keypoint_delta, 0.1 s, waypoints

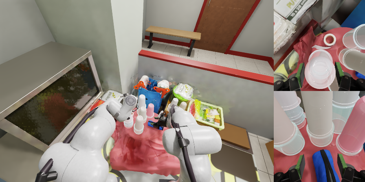R 165 1007 557, -69 57 45, 55 0 83, 71. L -79 864 584, -14 90 41, 94 -1 33, 64. Camera 1111, 1 73 69, 100 -1 0

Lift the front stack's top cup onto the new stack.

R500499500502500504498500496 L498505493491496507500494508
